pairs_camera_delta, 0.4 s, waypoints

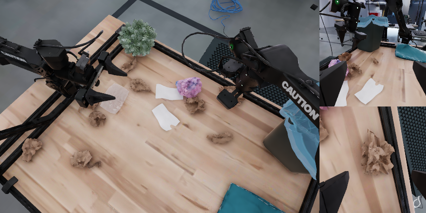R 263 -55 688, 10 17 98, 74 -67 4, 80. L -126 -62 608, 95 29 -12, -31 85 -43, 80. Camera 710, -1 -41 -91

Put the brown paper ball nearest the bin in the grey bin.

R: position x=-1 y=+4 z=+9 rotation rx=+3.6 ry=+4.4 rz=+28.6 | L: position x=+0 y=+0 z=+0
